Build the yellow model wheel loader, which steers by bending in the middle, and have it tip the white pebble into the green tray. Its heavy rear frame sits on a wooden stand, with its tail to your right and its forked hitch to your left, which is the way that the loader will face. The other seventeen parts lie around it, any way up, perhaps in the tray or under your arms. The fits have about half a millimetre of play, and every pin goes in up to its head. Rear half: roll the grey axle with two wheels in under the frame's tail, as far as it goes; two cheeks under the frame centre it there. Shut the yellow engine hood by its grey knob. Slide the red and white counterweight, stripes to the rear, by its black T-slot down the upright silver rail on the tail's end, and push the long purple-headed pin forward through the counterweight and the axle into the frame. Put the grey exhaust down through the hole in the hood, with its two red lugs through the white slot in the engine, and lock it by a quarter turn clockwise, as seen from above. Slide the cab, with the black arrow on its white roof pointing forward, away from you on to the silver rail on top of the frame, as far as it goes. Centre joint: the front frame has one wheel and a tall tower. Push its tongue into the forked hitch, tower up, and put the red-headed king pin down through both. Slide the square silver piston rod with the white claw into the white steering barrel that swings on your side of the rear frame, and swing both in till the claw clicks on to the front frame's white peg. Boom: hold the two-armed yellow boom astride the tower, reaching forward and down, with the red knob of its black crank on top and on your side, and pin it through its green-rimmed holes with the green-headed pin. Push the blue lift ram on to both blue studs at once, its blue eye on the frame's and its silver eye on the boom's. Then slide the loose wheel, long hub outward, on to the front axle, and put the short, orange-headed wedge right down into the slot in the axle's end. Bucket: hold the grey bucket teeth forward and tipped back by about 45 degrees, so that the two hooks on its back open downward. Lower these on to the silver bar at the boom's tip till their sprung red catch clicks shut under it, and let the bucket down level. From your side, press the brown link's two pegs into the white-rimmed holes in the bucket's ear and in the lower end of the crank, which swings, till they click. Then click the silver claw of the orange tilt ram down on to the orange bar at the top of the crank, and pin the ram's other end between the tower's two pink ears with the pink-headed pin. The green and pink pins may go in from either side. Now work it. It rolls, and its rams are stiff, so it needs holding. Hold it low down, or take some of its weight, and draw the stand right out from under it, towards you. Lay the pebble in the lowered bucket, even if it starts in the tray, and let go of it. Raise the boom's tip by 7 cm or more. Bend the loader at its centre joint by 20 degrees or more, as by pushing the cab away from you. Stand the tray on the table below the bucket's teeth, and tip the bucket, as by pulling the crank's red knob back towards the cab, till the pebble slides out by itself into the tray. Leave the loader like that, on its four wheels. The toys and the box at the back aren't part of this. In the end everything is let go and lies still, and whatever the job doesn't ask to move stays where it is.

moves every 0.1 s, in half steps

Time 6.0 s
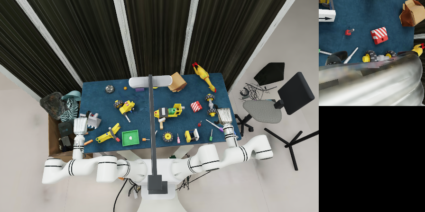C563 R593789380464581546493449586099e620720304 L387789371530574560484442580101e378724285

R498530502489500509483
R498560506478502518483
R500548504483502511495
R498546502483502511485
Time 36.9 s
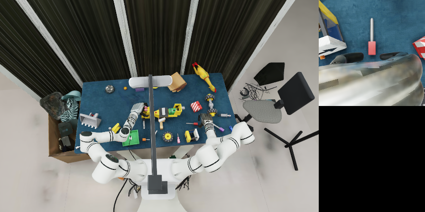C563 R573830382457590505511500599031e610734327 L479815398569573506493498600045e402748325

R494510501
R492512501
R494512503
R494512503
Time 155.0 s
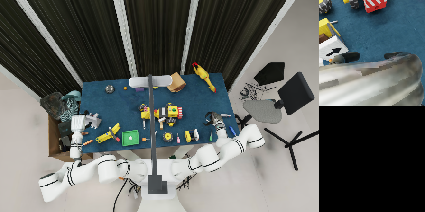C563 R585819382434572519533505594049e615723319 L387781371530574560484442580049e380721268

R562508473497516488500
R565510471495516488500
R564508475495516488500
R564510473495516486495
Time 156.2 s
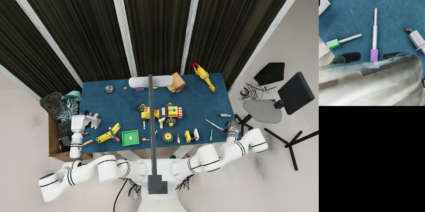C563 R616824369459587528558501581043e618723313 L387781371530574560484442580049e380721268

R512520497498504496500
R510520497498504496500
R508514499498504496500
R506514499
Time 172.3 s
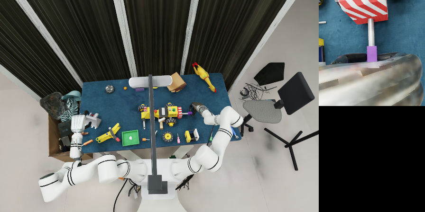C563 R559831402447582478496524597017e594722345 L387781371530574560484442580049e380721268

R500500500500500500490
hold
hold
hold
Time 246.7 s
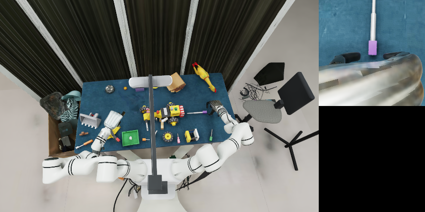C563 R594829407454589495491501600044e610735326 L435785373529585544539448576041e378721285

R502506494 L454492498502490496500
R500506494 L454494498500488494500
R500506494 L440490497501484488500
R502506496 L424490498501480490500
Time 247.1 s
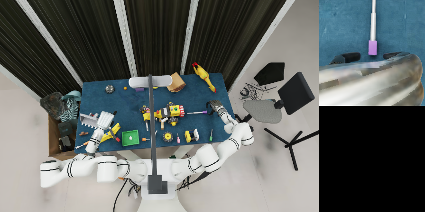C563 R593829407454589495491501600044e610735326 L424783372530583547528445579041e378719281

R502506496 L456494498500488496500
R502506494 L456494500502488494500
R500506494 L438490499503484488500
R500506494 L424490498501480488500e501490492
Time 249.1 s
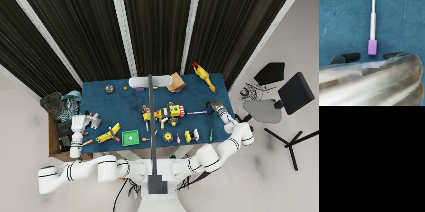C563 R594829407454589495491501600044e610735326 L387781371531575559485442580041e379717275

R500506494 L496500500
R502506494
R502506494
R502506496
R502506496
R502506494
R502506494
R502506494
R502506494
R502506494
R502506494
R502506494
R502506496
R502506496
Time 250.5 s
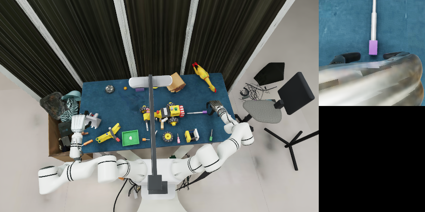C563 R594830407455589495491501600044e610735326 L387781371530574560485442580041e379717275

R502502498
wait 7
R496506500
R492510499
R488514499502502502500
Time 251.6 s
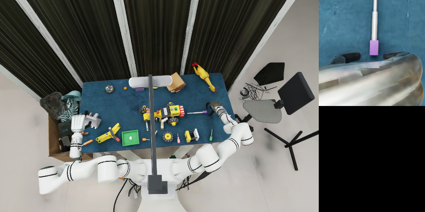C563 R593831406455589495491502600044e610736326 L387781371530574560485442580041e379717275

R490512501
R490512501
R494506503
R492506501500502500500
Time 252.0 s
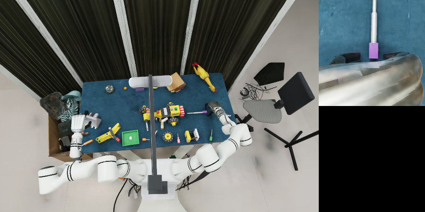C563 R592834406455589496492501600044e609739325 L387781371530574560485442580041e379717275

R492510501
R488514499502504504500
R492514499
R496506502
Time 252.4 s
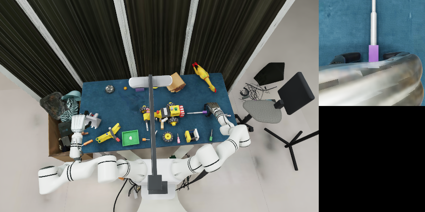C563 R590836406454589496494501600044e608741325 L387781371530574560485442580041e379717275

R498504504
R498508502
R496510500
R496510500
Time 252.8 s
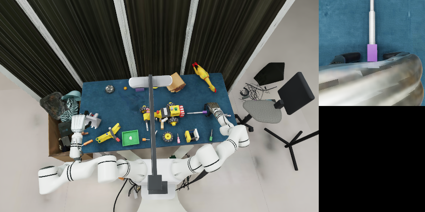C563 R590837407454589498494500600044e608742325 L387781371530574560485442580041e379717275

R500500500
R500500500
hold
hold
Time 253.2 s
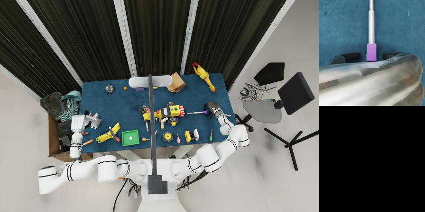C563 R590837407454589497494500600044e608742326 L387781371530574560485442580042e379717275

hold
R498500500502500500488
R500500500502500500488
R498500500500502502486
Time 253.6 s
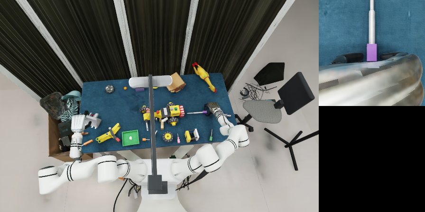C563 R590837407454589497494500600028e608742325 L387781371530574560485442580042e379717275

R496500500500502500490
R494500500500502500479
R496500500500502502483
R500500500502500502488
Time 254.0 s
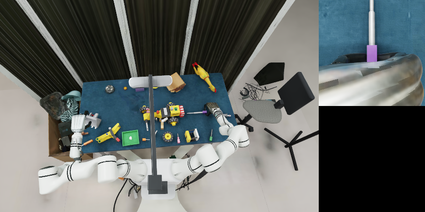C563 R590837407454589498494500600017e608743325 L387781371530574560485442580042e379717275

R500500500502500500488
R500500500500500498488
hold
hold
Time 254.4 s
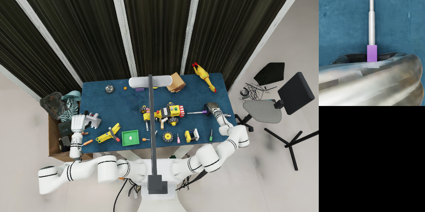C563 R589837407454589498494499600017e608742326 L387781371530574560485442580042e379717275

hold
R498476502494498501490
R494452505486496503490
R491460515478490504490
R485486515472486504490
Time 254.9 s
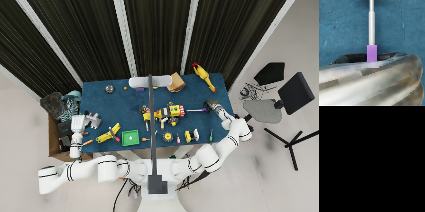C563 R587831408448584485492513599017e606733331 L387781371530574560485442580042e379717275

R496500506484484495490
R492502503495488494490
R486508499492496499490
R482506502492496501490
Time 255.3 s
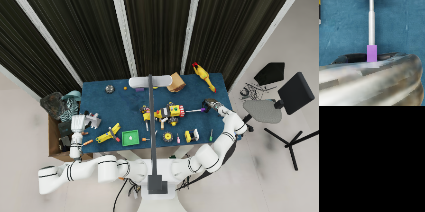C563 R585831409451584476487520597017e600730339 L387781371530574560485442580042e379717275

R486504503494494501490
R484504501494494500490
R482506500494494500490
R488504501
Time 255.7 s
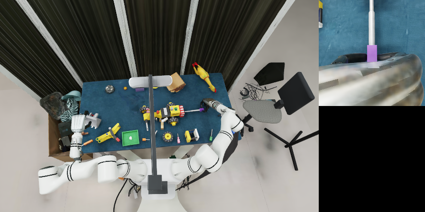C563 R583832410451582471485524596017e597730342 L387781371530574560485442580042e379717275

R496502498
hold
hold
hold
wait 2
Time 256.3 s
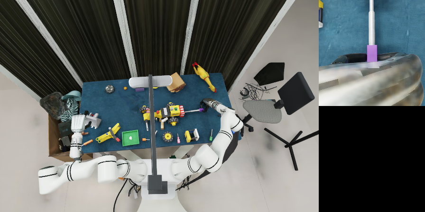C563 R582832410451582471484525596017e597731342 L387781371530574560485442580042e379717275

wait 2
R496500500
R492502499500500502490
R490500501
R488500503
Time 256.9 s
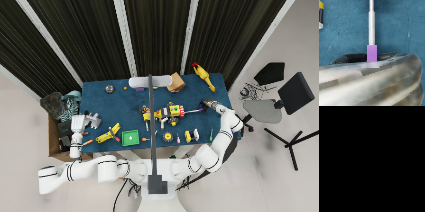C563 R581832409451582470483525595017e597731342 L387781371530574560485442580042e379717275

R490500503
R490498503
R488498501
R490496503
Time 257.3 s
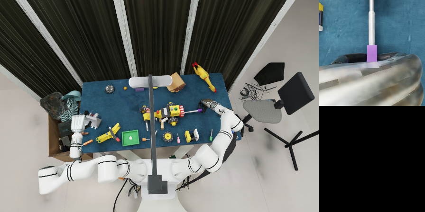C563 R579832409451582470483525595017e597730342 L387781371530574560485442580042e379717275

R488496503
R484496501
R482498500
R484498501
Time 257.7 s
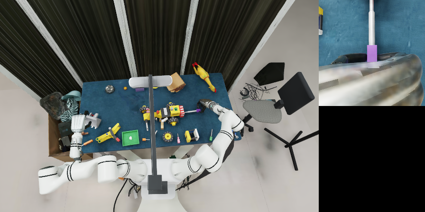C563 R576832408451582470483525595017e597729342 L387781371530574560485442580042e379717275

R490498501
R488498501
R488498501
R488498501
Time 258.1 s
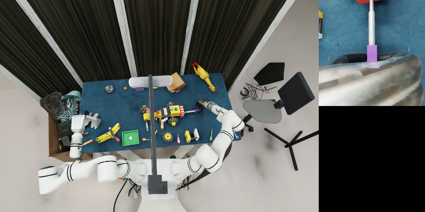C563 R574832408451582470483525595017e598729341 L387781371530574560485442580042e379717275

R490498501
R488498499
R488498499
R488498501
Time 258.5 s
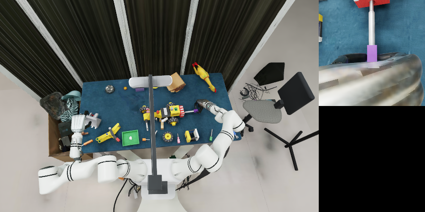C563 R571832408451582470483525595017e598728341 L387781371530574560485442580042e379717275

R488498501
R488498501
R490498499
R488498499
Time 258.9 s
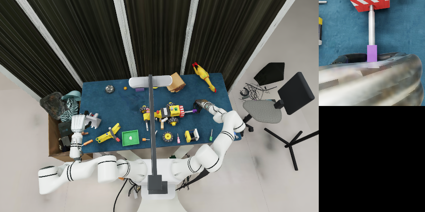C563 R569832407451582470483524595017e599729340 L387781371530574560485442580042e379717275

R490498499
R490498501
R492498499
R490498499
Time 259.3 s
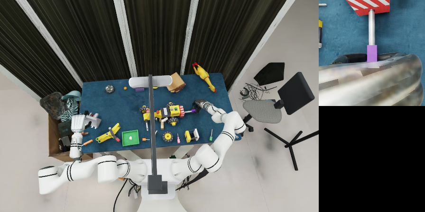C563 R567831407451582470483524595017e600729339 L387781371530574560485442580042e379717275

R490500499e498500502
R490500499
R486498499
R486498499
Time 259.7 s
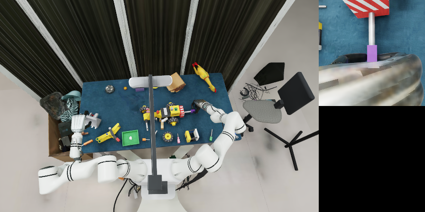C563 R565831407452582471483524596017e600729339 L387781371530574560485442580042e379717275

R488500499
R492500499
R494500500
hold
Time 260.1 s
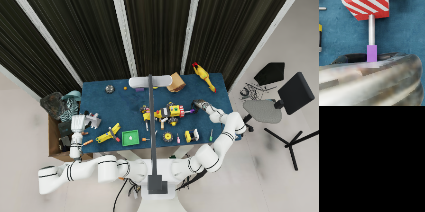C563 R564831407451582471483524596017e600730339 L387781371530574560485442580042e379717275

hold
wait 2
R494500500e496498506
R492500499e498500504
R490498499
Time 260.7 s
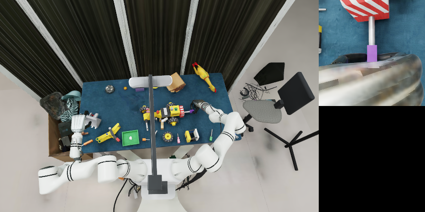C563 R563831407451582470483524596017e600730339 L387781371530574560485442580042e379717275

R488498499
R488498499
R488498499
R492498499e500502500
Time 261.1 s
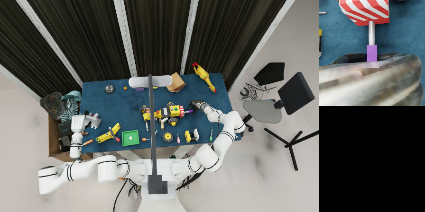C563 R561831406451582471483524596017e599729340 L387781371530574560485442580042e379717275

R490498499e498500502
R484500497
R484498499
R486498499
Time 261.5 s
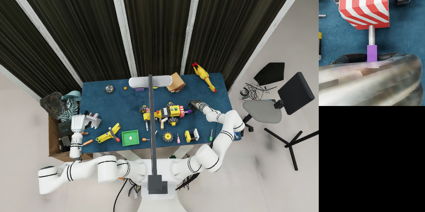C563 R559831406451582471484525596017e598728341 L387781371530574560485442580042e379717275

R484498499
R484498499
R486498499
R488498499
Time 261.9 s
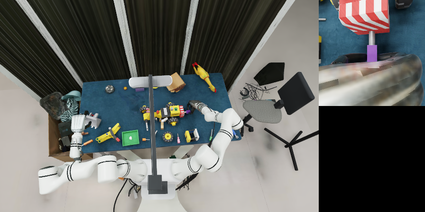C563 R556831406450582471484525596017e596726343 L387781371530574560485442580042e379717275

R488498499
R488498499
R490498499
R492498499
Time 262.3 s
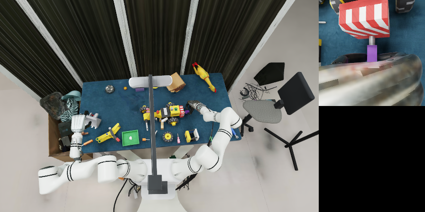C563 R554831405450582471484525596017e594725345 L387781371530574560485442580042e379717275

R492498499
R490498499
R490498499
R488500499
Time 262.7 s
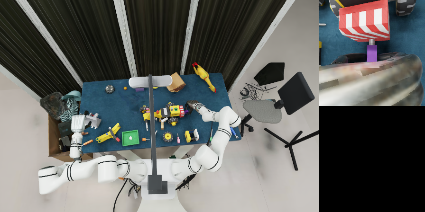C563 R552831405450582471484525596017e592724346 L387781371530574560485442580042e379717275

R488500499
R488498499
R488498499
R490500499
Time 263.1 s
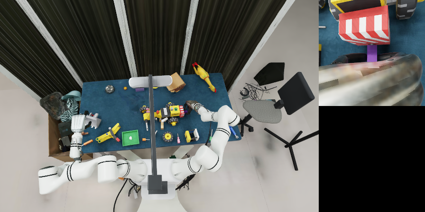C563 R550831405450582471484525596017e591724347 L387781371530574560485442580042e379717275

R490500499
R494500500
hold
R500500500
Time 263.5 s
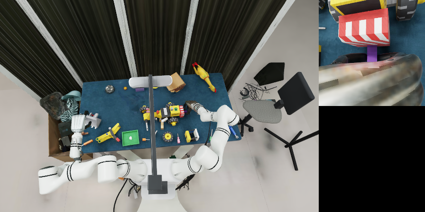C563 R550831405450582471484525596017e590724347 L387781371530574560485442580042e379717275

hold
hold
hold
R500500500500500500514
R500500500500500500513
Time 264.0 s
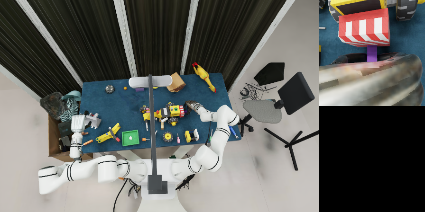C563 R550831405450582471484524596018e590724347 L387781371530574560485442580042e379717275

R500500500500500500508
hold
hold
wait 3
R508486505
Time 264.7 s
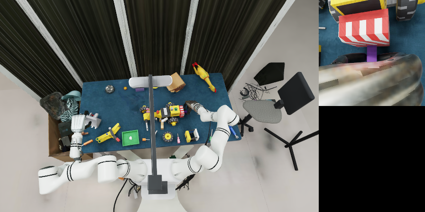C563 R550830405450582470484525596018e591723347 L387781371530574560485442580042e379717275

R517472509
R525464514
R525466512
R515480507
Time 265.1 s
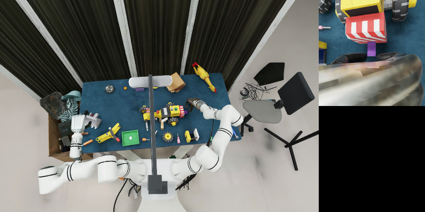C563 R553824407450582471484524596018e593719345 L387781371530574560485442580042e379717275

R508494503
hold
hold
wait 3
R532500497503504486507
